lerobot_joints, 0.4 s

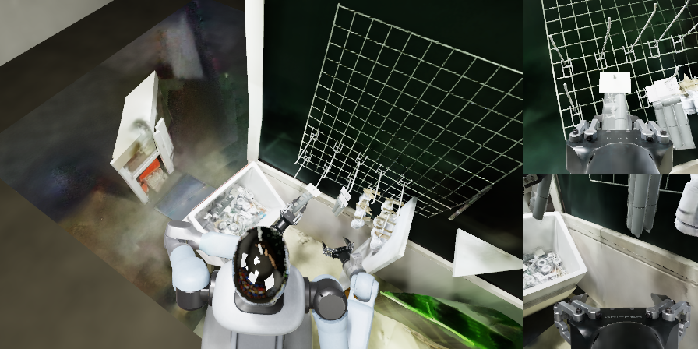R joints -110 78 71 135 17 -32 -40, 300 -325 556, 78 23 -58, 27 -96 -2, 104. L joints 12 -62 67 -117 -22 0 -58, 410 -166 727, 76 -61 22, -57 -79 -25, 40. Camera -115 -4 1821, 51 2 -86, 7 -100 1
{"right_j1.pos": -109.9, "right_j2.pos": 78.4, "right_j3.pos": 70.9, "right_j4.pos": 135.0, "right_j5.pos": 16.9, "right_j6.pos": -32.2, "right_j7.pos": -39.6, "right_grip.pos": 100, "left_j1.pos": 12.4, "left_j2.pos": -62.4, "left_j3.pos": 67.2, "left_j4.pos": -117.3, "left_j5.pos": -22.3, "left_j6.pos": 0.4, "left_j7.pos": -58.3, "left_grip.pos": 39}

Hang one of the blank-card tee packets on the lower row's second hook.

{"right_j1.pos": -109.9, "right_j2.pos": 78.4, "right_j3.pos": 70.9, "right_j4.pos": 135.0, "right_j5.pos": 16.9, "right_j6.pos": -32.2, "right_j7.pos": -39.6, "right_grip.pos": 100, "left_j1.pos": 11.9, "left_j2.pos": -65.0, "left_j3.pos": 66.1, "left_j4.pos": -111.9, "left_j5.pos": -23.3, "left_j6.pos": -2.8, "left_j7.pos": -56.5, "left_grip.pos": 32}
